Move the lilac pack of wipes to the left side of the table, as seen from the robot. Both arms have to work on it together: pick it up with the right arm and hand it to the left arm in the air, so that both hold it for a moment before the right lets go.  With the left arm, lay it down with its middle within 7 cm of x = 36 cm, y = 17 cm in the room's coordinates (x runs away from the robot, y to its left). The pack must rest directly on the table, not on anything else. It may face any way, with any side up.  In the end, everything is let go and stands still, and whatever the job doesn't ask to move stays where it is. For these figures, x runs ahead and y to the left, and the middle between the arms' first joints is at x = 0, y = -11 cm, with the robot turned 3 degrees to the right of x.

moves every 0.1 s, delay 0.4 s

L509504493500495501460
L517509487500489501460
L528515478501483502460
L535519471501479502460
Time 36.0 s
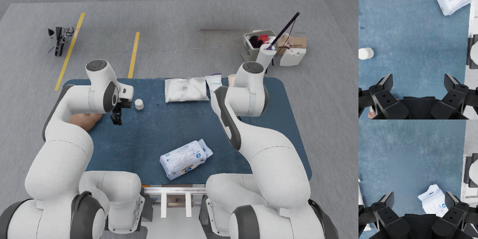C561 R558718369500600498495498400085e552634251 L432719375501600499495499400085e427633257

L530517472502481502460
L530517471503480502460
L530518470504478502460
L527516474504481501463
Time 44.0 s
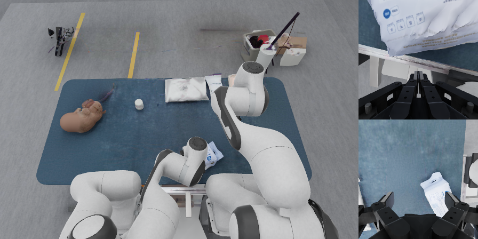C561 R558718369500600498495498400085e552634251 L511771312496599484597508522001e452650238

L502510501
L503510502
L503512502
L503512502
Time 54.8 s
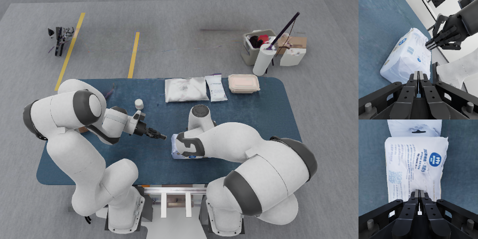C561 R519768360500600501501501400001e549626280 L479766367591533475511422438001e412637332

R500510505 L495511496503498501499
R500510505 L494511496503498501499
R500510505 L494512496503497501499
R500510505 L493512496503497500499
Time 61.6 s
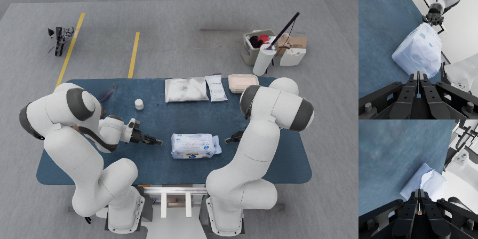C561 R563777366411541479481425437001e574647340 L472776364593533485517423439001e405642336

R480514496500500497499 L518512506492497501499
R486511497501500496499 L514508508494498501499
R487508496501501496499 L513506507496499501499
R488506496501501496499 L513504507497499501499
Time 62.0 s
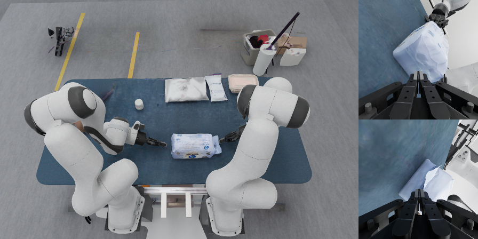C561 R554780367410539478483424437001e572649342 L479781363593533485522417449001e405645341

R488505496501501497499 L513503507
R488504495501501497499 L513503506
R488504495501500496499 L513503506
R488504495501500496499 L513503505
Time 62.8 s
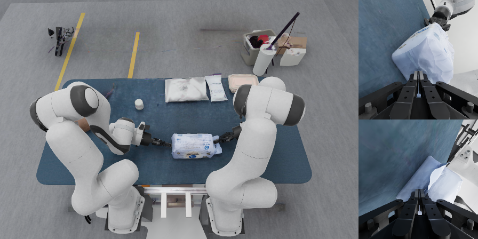C561 R547783367410538477483424437001e570650344 L485783363593533486523415453001e405648344

R492502496501501496499 L509503505
R492502496501501496499 L509503505
R492502496501501496499 L509503505
R492501495501501497499 L509503505
R492501495501501497499 L508503505
R492501495 L508503504
R492500495 L507503503
R491500495 L507502503
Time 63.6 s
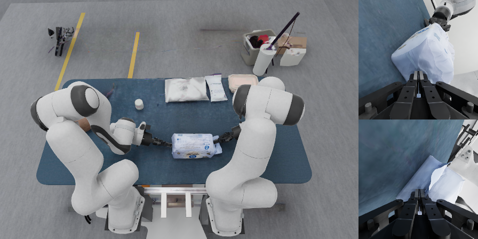C561 R547783367411539477483424437001e570649344 L486783363593533486523415453001e406648344

R491500495 L506502503
R491500495 L506502502
R491500495 L506502502
R491500495 L506502502
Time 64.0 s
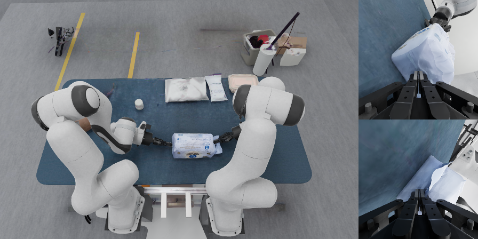C561 R547783367411540478482424437001e570649343 L486783364593534486524415454001e406648345

R492500495 L507502502
R492500495 L507502502
R492500495 L506502502
R492500495 L506502502
R492494495507497500499 L506496503506502500499
R492488495514496501499 L507490503513503499499
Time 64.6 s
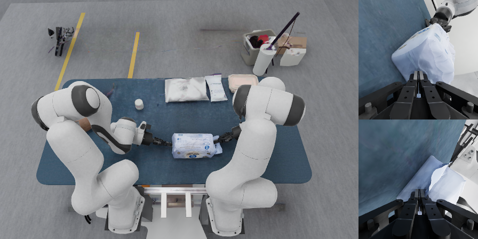C561 R547783367411541479481425437001e569648343 L486783364593534486524415454001e406648345

R491482496520495502499 L506484503520505499499
R490476496522495503499 L506478502524506499499
R489471496524495504499 L505473500526506498499
R489469496524494504499 L504470498527506498499
R489469497524494504499 L504469496527506498499
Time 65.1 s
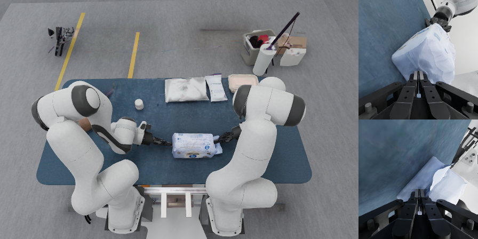C561 R547783367412543480482430431001e569647342 L486783365593534487523417449001e406648344

R488469497524494504499 L504469495527507498499
R489472498524495504499 L504471494527507498499
R489475498525495504499 L504472494527507498499
R489478499525494504499 L505475494526508497499
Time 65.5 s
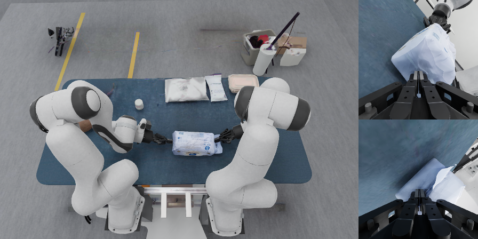C561 R548779368412546485487448415001e568642336 L487779368593537492521432430001e409643340

R489481499525494504499 L505477495526508497499
R490483500524494504499 L505478496527508497499
R490485500524494504499 L505480497527507497499
R490486501524494503499 L505481497527507497499
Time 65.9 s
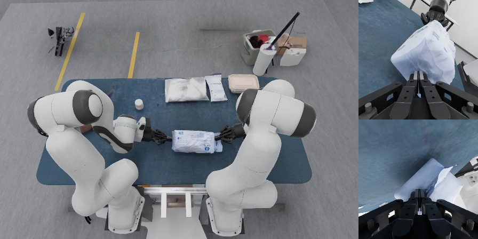C561 R547773369413548491494470405001e568638329 L487774369592540497518452414001e413638334

R490488501525494503499 L505482496527507497499
R490489501525494502499 L505483497527508497499
R490489500525493502499 L505483497527508497499
R490490500524493502499 L506485498527507498499
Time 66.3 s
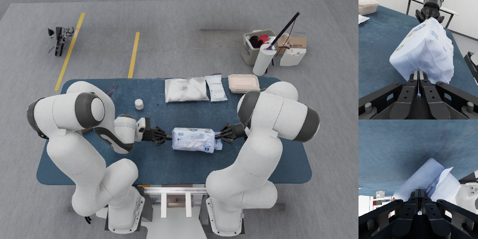C561 R547771370412548497500494400001e568635325 L486772370591540501512475404001e416636330

R491491499524493501499 L506485498527507498499
R491493499525493501499 L506487497527507498499
R491494498525493501499 L506488497527507498499
R491496498525493501499 L506490497527507498499
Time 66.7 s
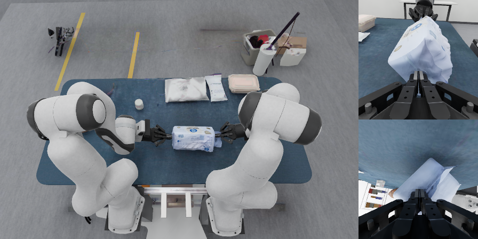C561 R547769372412547504506519402001e568634323 L486771371591540506506500400001e417634328

R491498497524493501499 L506491497528507498499
R491501497524493501499 L506495497528507498499
R491504497523494501499 L506497497526507498499
R491504496517495501499 L506498496520506497499e504503507
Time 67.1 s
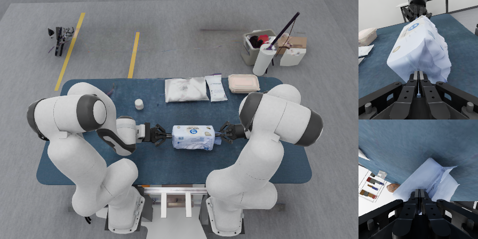C561 R547769373412546510513543411001e568634322 L486771372591540511501525403001e418634328

R491506496510496501499 L506500497513504496499e513503509
R491508496505497501499 L507501497508503496499
R493509498502498501499 L509501498506502496499
R494509498 L510499500505502496499
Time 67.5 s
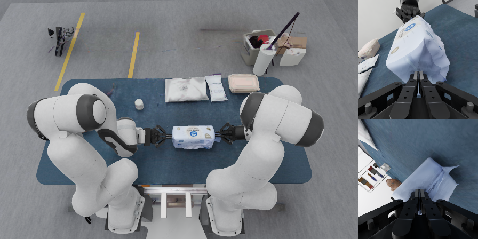C561 R547770373412544516518563424001e569634322 L486772372591539515494547412001e418634329

R494508498 L510496500505502496499
R494508498 L510495500505502497499
R494507498 L509494500505502497499
R494507498 L509493500505502497499e502498497
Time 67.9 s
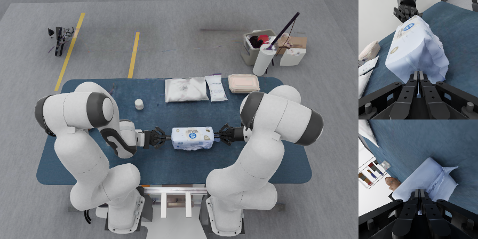C561 R546771373412544517520567428001e569635323 L485775371591538516493551414001e423636332

R494507498 L509492500505502497499e493498497
R494506498 L509492500504502497499e486498497
R494506498 L508492500504501497499e483498498
R494506499 L508492500504501497499e483498498
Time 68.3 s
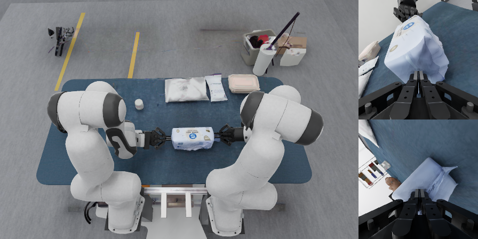C561 R546772373412544518520567429001e569635324 L486776371591537516493552415001e431636333

R494506499 L508492500504501497499e482498498
R494506499 L508491500504501497499e482498498
R494506499 L508491500504501497499e482498498
R494506499 L508491500504501497499e482498498
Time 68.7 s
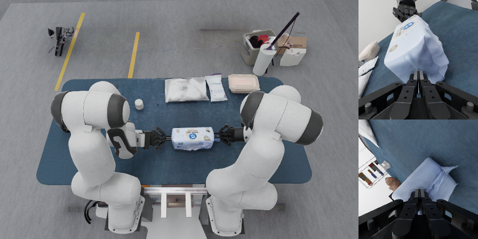C561 R546772373412544518519567429001e569635324 L486776371591538515493552415001e434636333

R494506499 L508491500504501497499e482498498
R505503499499500500499 L497489500503501497499
R517500499498501498499 L487487501503501497499
R523492499496504493540 L481481503500508499540
R529485499493507488540 L477475505498515502540
R525473498491510484538 L476469510495520504540
R518463497490513481530 L475465514494521505540
R510457494489514479522 L474462516491512509540
R504455492489515477513 L472461515488503513540
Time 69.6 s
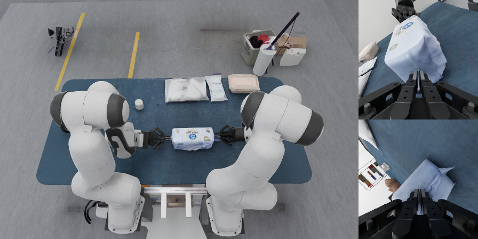C561 R549773373413547518520566428008e569634322 L483775371592539511489552415008e433636332

R500457492490515477505 L470460512486495516540
R498460492490515477500 L470458510486492517539
R495466491491516477540 L470456508486490517531
R493471492491516477540 L470456507486490518522
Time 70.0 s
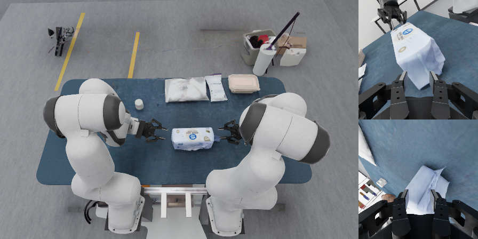C561 R555767373425563521523554419040e564628306 L478768375589545492470544415042e431633327

R484478492491517476540 L469457506485490518514
R477482492491517476531 L469459507485489519506
R469489493491516476523 L468461508485489518500
R465494494491516477515 L468463508486489518500
